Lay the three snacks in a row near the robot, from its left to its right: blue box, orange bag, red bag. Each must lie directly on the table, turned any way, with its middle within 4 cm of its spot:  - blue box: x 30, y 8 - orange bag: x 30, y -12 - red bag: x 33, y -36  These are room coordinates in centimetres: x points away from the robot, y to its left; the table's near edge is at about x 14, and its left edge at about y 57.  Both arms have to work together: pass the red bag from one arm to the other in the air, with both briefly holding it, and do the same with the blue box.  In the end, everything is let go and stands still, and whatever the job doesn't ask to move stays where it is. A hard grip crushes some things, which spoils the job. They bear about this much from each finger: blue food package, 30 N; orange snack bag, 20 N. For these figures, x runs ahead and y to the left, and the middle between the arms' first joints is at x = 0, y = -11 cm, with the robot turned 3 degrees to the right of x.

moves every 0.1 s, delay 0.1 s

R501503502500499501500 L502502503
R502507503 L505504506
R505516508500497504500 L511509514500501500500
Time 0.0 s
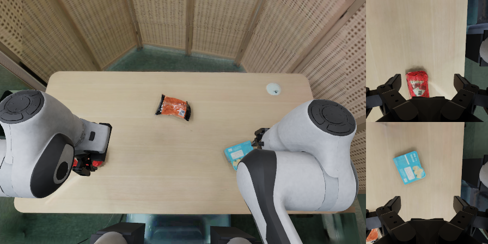C569 R557655279500600498497498400085e555568164 L434657284497600498493498400085e430568169

R509524512499496506500 L518515521500502500500
R512534515499494509500 L525521530500503499500
R512541517498493510500 L531525535499503499500
R510539516498493510500 L530524534
R509541517498493510500 L531525536498502499500
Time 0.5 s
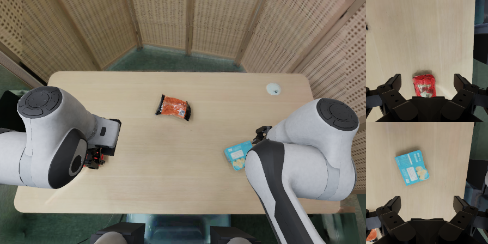C569 R561664284492600497503497400085e557565172 L440662292496600500489499401085e430565177

R508541519499493510500 L532526537
R508542521499492511500 L534527539498502498500
R506533517499494509500 L528522531
R507533519499494509500 L528523532
R508534521499493509500 L529524534499501498500
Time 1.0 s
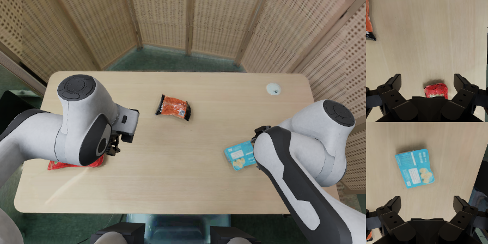C569 R565678289481598494511496401085e560562188 L448669303496600499485498401085e432562194

R510538524499492510500 L533526537
R509532520499494508500 L528522530
R510535521499494508500 L529524531499501498500
R511537522499493508500 L529524534
R512541524499492509500 L532526537500502498500
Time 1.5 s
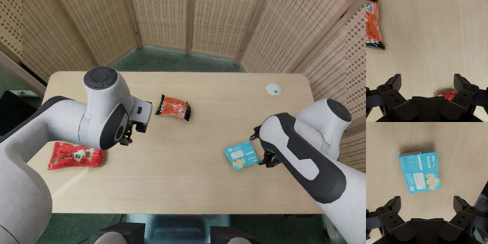C569 R569689294471595492519497402085e562562205 L457675313497600499482499402085e434561208

R510534520499494507500 L527522531
R511534520499494506500 L528524532
R510532519499494506500 L528525534499501500500
R510533520499493507500 L530527538500502500500
R508526515499495506500 L525523532
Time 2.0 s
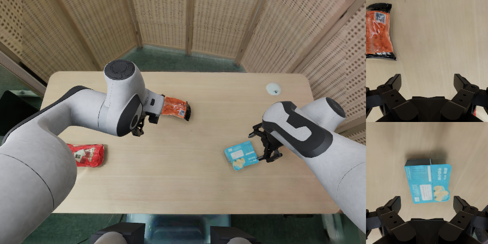C569 R572700300464593489526499403085e562565223 L466682323499600499478499402085e437564222

R508523513498495506500 L525525533
R508520511498496506500 L526526535500502501500
R507519511499496507500 L529528539
R506515509499497506500 L524524532
R504513507499497505500 L526526533500502500500
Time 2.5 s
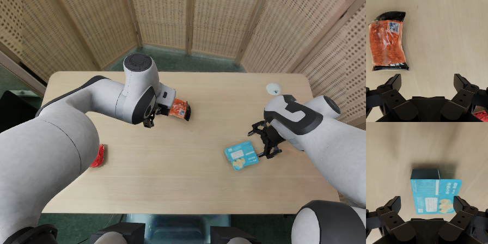C569 R576708304459590486531499405085e562570235 L475689334499600499475499403085e440569236

R502510506499497504500 L527527535
R501508505499498504500 L529528539501503500500
R499506504500498504500 L524523533
R499504503500499503500 L525525533
R498503502500499503500 L524524532501501501500
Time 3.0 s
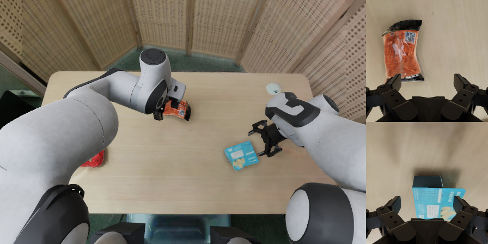C569 R577711306458590485533499405085e563572239 L483696343500600499472499404085e443575247

R498501501 L523523532501501501500
R497501501 L520520527
R497501500 L517518524500501501500
R497501500 L514516520
R498501500 L512514517
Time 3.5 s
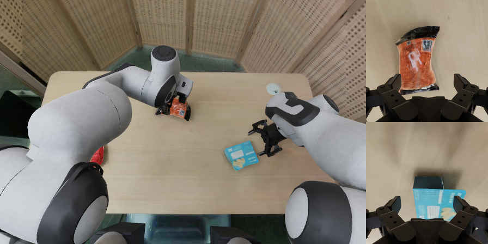C569 R577711306458590485533499406085e563572239 L489701350501600500470500405085e446581254

R498501500 L510512514
R498501500 L509511512
R497501500 L507509510499500502500
R497501500 L506509509
R498501500 L505509508
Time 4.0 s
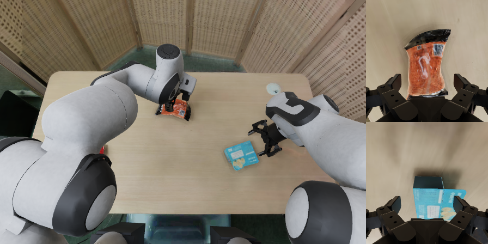C569 R577711306457589485533500406085e563573239 L492703354501600501469501405085e447585258

L505509508
L504508506
L503507504
L502506502
L501505502
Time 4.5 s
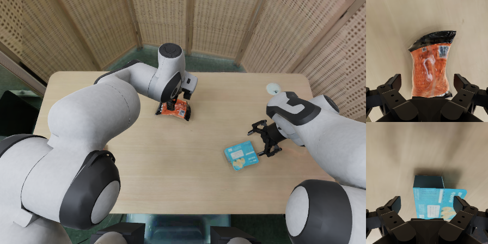C569 R576711306456589485533500406085e563573240 L493705356501600500469501405085e448587260

L501504501
L500503501
L499502501
L498501501
L498501501
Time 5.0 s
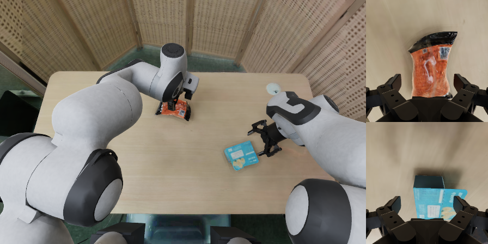C569 R576711306456589485533500406085e563573240 L493705356500600500469500405085e448588261

L498501501
L498501500
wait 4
R499502499 L499503500
R498503497 L498505499
R496508495 L497511499
R494513493 L497516499
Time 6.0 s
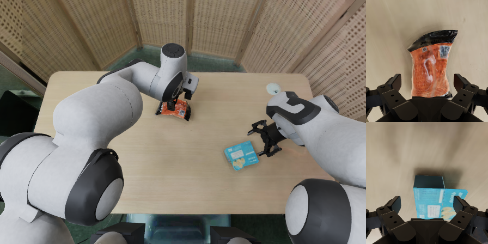C569 R576711306456588485533500406085e563573240 L493706356499600499469499405085e449588261

R492518491 L498521499
R491522491 L499524500
R492524493 L500526502
R492524494 L501526503503499498500
R493523495 L502523504503499498500
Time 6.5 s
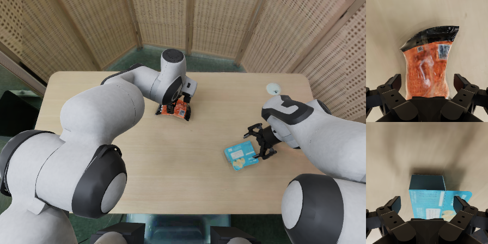C569 R572717304454587484533500406085e563575243 L491714355498600497469497405085e449591263

R493522495 L502519504503500498500
R495519495 L502513501503500498500
R496516496 L502509498503499499500
R498512497 L503507487502498499500
R500508498 L503507476502496499500
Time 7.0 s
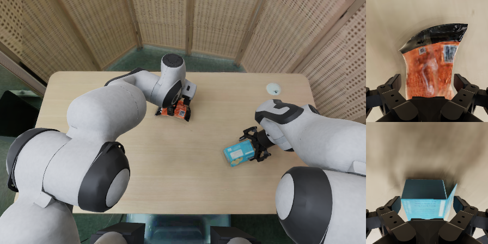C569 R569723303454587483533499406085e562577246 L492718355498600498470498405085e450592264

R501506498501500498477 L503506462502495499500
R501504498501500498477 L502505449502494499500
R501504498501500498481 L500504450501494499500
R501504498501500498491 L498503444501494499500
R501504498 L496503441501493499500
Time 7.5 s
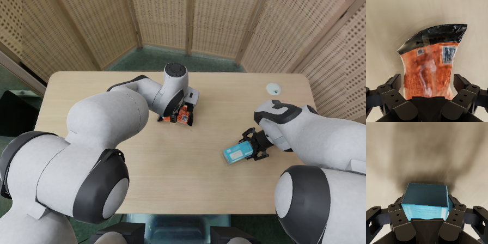C569 R569724302454587483533499406062e562577246 L494719344499600499477499403085e451587259

R502504498 L495504446501494499500
R501503498 L495503443500493499500
R501502499 L495503440500493499500
L495503446500493498500
L496503443501493498500
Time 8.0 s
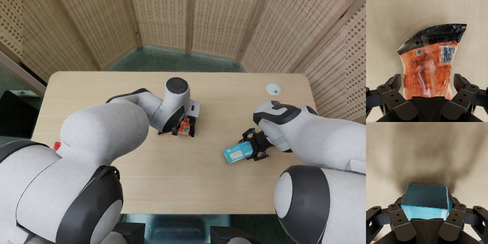C569 R569724302455588484533499406062e562577246 L495719330498600499484499401085e451581253

L496503440501492498500
L496503445500493498500
R500501499501500499494 L495503442500493498500
R500501499501500499494 L495503441500492498500
L495503447500493498500
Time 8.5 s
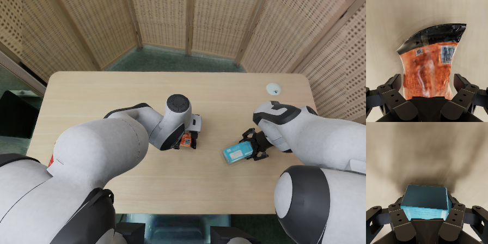C569 R570724302456588484533500406058e562577246 L496719315498600500491500400085e451576245

L496503443500492498500
L496503441500492498500
L496503446500493498500
L495502444500493498500
L495502445500492498500
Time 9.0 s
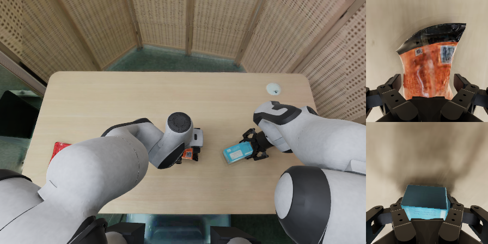C569 R570724302456588484533500406057e562577246 L497718300498600500499500400085e451572238

L495502448500492498500
L495502458500494497500
L495502462500495497500
L495503466500496497500
L495503468500496498500
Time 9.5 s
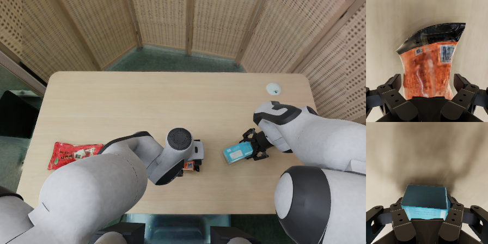C569 R570724302456588484533500406057e562577246 L497718288498600500505500400085e450569232

L495502470500496498500
L496502473500496498500
L496502475500497498500
L496502477500497498500
L496502477500497498500
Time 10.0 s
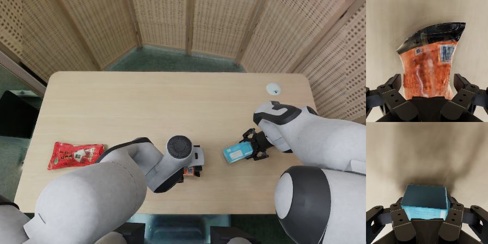C569 R570724302456588484533500406057e562577246 L497718284498600499507500400085e450568230

L496502477501497497500
L496502479501497497500
L496502482500498497500
L495502485
L495502487
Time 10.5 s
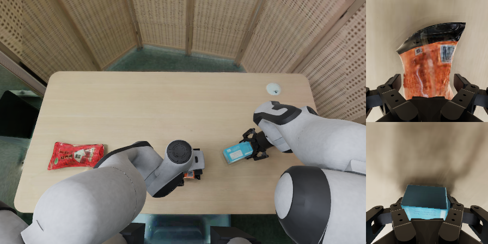C569 R570724302456588484533500406057e562577246 L497718281498600500509500400085e449567228

L495502488
L495502488
L495502488
L495502489
L495501492
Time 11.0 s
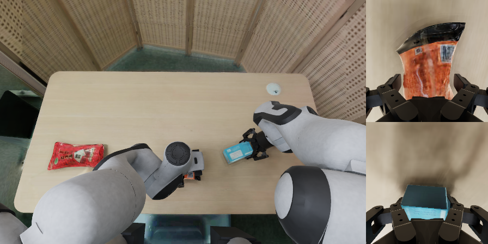C569 R570724302456588484533500406057e562577246 L497719279500600500511500401085e449567228

L496501496
L497501499
L498501501
L499501503
L499501503
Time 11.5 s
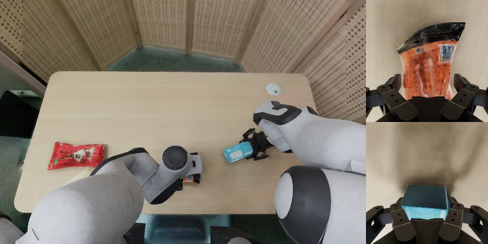C569 R570724302456588484533500406057e562577246 L496719277500600500510500401085e449566226

L499501503
L500501503
L500501503
L500501503
L500501503
L500501503
L500501503
L500501503
L500501503
L500501503
L500501503
L500501503
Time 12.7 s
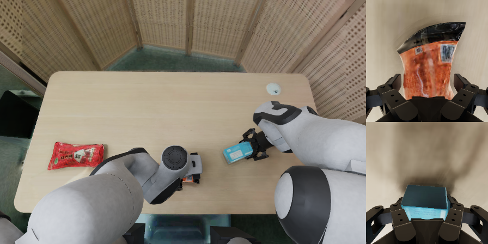C569 R570724302456588484533500406057e562577246 L496719278500600500510500400085e449566226

L501501502
L501501502
L502501501
L502501501
R499501499500500499506 L502501501
R499501499500500499506 L502501501
R499501499500500499505 L502501501
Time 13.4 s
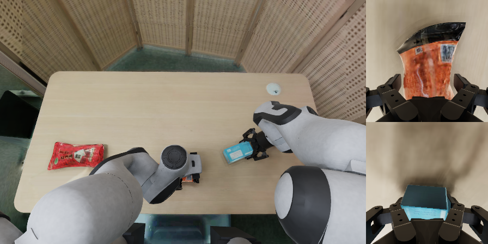C569 R570724302456588484533500406063e562577246 L495719278500600500510500400085e449566227

L502501501
L502501501
L502501501
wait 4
R499500499500500500494
R499500499500500500494
R500499499
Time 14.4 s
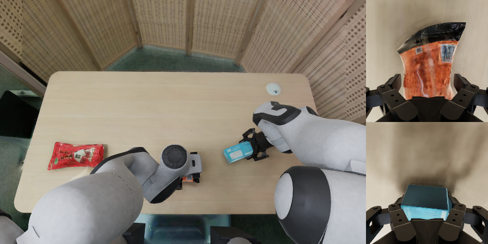C569 R570724302456589485533500406057e562577246 L496719278500600500510500400085e449567227

R500499498
R500498498
R500498498
R500498498
R500498498
R500498498
R500498498
R500498498
R500498498
R500498498
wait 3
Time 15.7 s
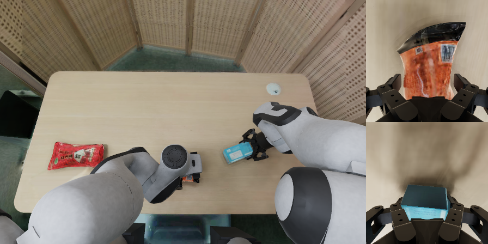C569 R570724302456588485533500406057e562577246 L496719278500600500510499400085e449567227

R501498501
R501498502
R501499502
R501499502
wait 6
R501498501 L501497500
R500496501 L501494500
R500491501 L500485500
R499486501 L500477500
R493478501 L498465501501500500500
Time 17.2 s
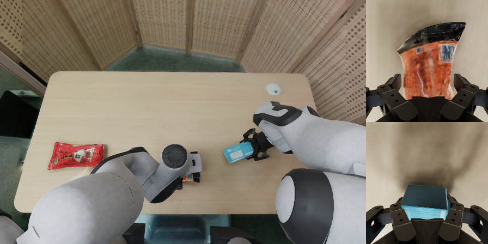C569 R570722302457589485534500406057e562575243 L496718278501600499510499401085e447566224

R487473500 L496455503501500499500
R477466499499502501500 L492446509502499496500
R468462498499503501500 L488440514502499493500
R460464497499504501500 L484443519503498490500
R456467497499504501500 L481448521503498488500
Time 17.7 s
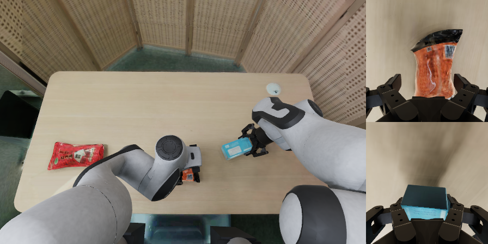C569 R562711305457589486531501405057e560571236 L495703285509600501512500401085e442563216

R458473496499503501500 L482458518502498489500
R457478496499503501500 L481464517502498488500
R456481497499504501500 L482468518502498486500
R454483499499504501500 L483469520502499485500
R452486501499505501500 L485471520502499485500
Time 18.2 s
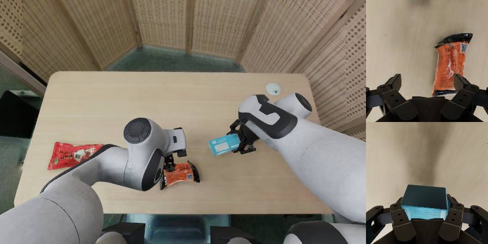C569 R548703305456589486529500404057e557567229 L489694295523597505516501401085e436561211

R450489503500505501500 L490471518501499485500
R449491504501506501500 L495472517501500485500
R449494504501506501500 L499474513501500487500
R449495504501506501500 L501475510501501488500
R450496504500506501500 L503477508500501489500
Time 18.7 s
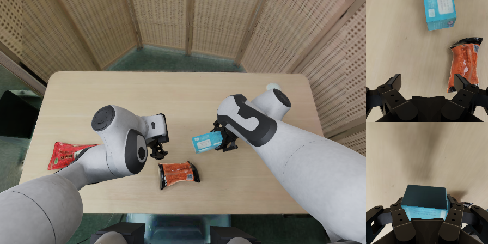C569 R529700307456589487526499404057e553566226 L482688305537592509519501402085e433561210

R464498503500505501500 L505481502500501491500
R466498504500505501500 L506483500500501493500
R468498506501505501500 L507485497500502494500
R468498507501505502500 L508485496499502494500
R472498506501504502500 L508486496499502495500
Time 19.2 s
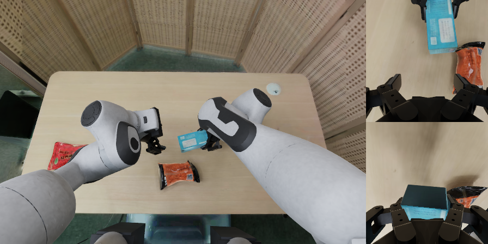C569 R517699308456589489523499403057e550566226 L481686308542590510520501402085e432561211

R475498506500504502500 L508487495499502495500
R478499507500504501500 L509488494499502496500
R480500507500504501500 L509489493499502496500
R482501507500504501500 L509489493499502496500
R483502506500503502500 L509489493499502496500
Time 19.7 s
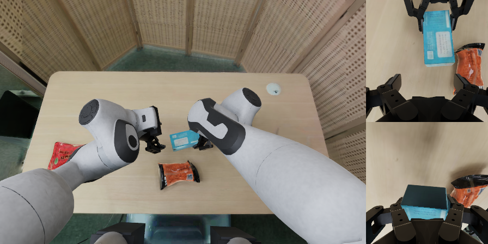C569 R509697308456589490522499402057e549566225 L481685308543590510520501402085e432561211

R486502506500503502500 L509489493499501497500
R487503507500503502500 L509489493499501497500
R486503507500503501500 L509490493499501497500
R486504507500503501500 L509490493499501497500
R488504506500503501500 L508490493499501497500
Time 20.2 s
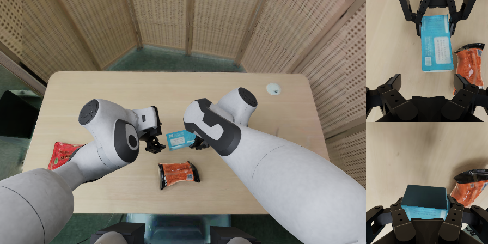C569 R506697308456589490521500402057e548566225 L481685308543590510520501402085e432561211

R490505506500503501500 L508490493499501497500
R493505506500503502500 L508490493499501497500
R494505506500503502500 L508490493499501497500
R494505506500503502500 L508490493499501497500
R495505505 L508490493499501497500
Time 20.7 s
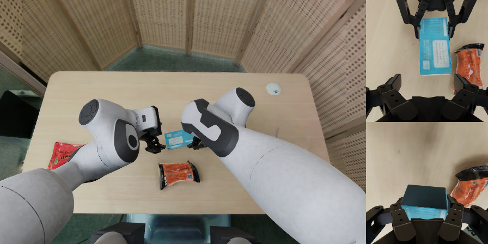C569 R506696309456589491520500402057e548566225 L482684308544589509519501402085e431561210

R495506505 L505491495
R495506505 L503494496
R495506505 L501497497
R495506505 L500499497
R495506505 L500499497
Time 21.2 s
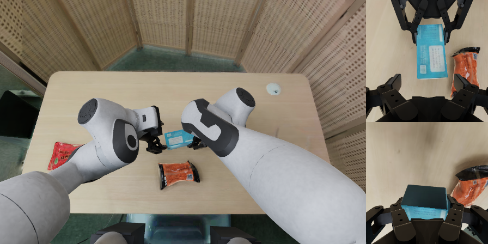C569 R505696309455589491519500402057e548566225 L483682307546589509518500402085e430561209

R496505504 L500499497
R497504504 L500499497
R499502503 L500499497
R500501503 L500499497
R500500502 L500499497
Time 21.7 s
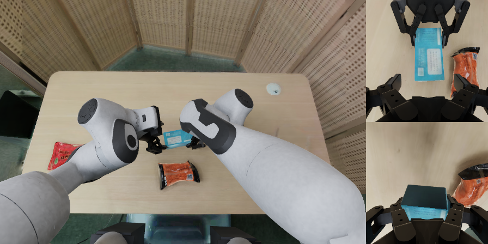C569 R504698309455589492518500402057e547567227 L483682307546588509518500402085e430561209

R500499502 L500500498
R500499502 L500500498
R501499502 L500501498
L500501498
L500501498
L499501498
L499501498
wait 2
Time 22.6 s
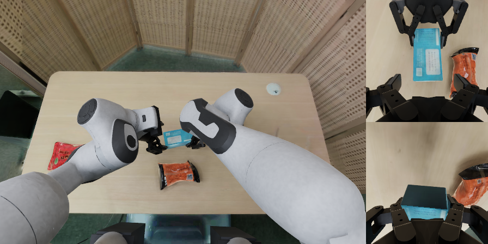C569 R504698310454589492518500402057e547567227 L483682307546588508519500402085e430561209

hold
hold
hold
hold
L501503501
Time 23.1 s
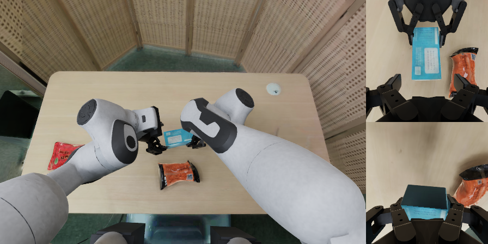C569 R504698310454589492518501402057e548567227 L483682306546588508519499402085e430561209

L502505501
L505512501
L507518502
L509525504
L509531507
L506527508502502502500
L506526510503502503500
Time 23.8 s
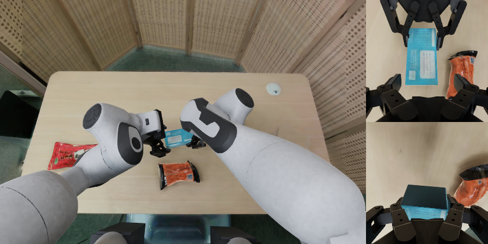C569 R504698310454589492518501402057e548567227 L486688304547588507520497402085e433562212

L506523512503502502500
L506518513503502502500
L507518513503502502500
L507517512503502502500
L507517512503502502500
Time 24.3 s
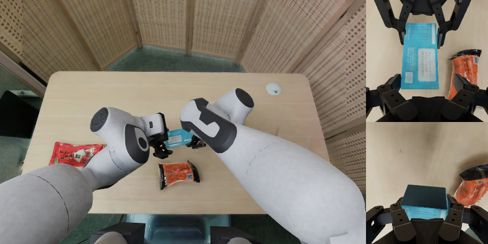C569 R504698310454589492518501402057e548567227 L488693305548588507520497402085e436562217

L506516512503502502500
L505515512503502502500
L505515512503502502500
L505513511503502502500
L504512511503502502500
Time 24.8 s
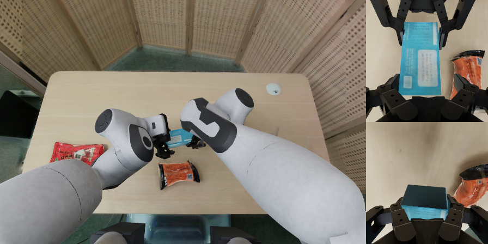C569 R504698310454588492518500402057e548567227 L490696305548588507520497402085e438563219

L503510511503502502500
L502508511503502502479
L502508510503502502479
L502507510503502502482
L502508508502502502491
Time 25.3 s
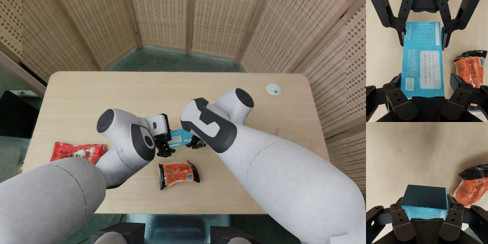C569 R504698310454588491519500402057e548567227 L490696307547588508521498402065e439563220

L503509505501503502500
L503509505501503502500
L503509505501503502500
L503509505501502502500
L503508505501502502500
L502508504501502502500
L502507504502502502500
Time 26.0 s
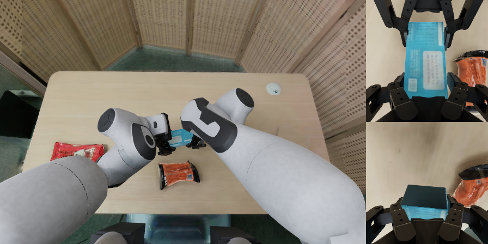C569 R504698310454588491519500402057e548567227 L490696307547588508521498402064e439563221

L501506504502502501500
L501506504
L501505504
L501505504
L501505504
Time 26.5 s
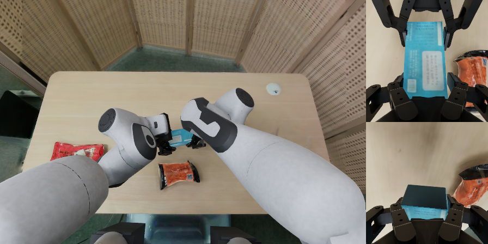C569 R504698310454588492518500402057e548567227 L490697307547588508520499402064e440564221

L501505504
L501505503501501501494
L500505503501501501494
L500505502500501501495
R499500498 L500504500
R499500498 L500504500
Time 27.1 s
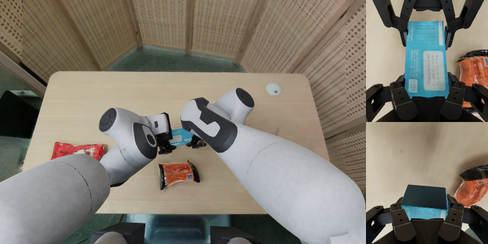C569 R505698310454589492518501402057e548567227 L490697308546588509519500402058e440564222

R499500498 L500504500
R499500498 L500504500
R499500498 L500504500
R498500498 L500504500
R498500498 L500504500
R498499499 L499503500
R498499499 L499502500
R497498499
R498498499
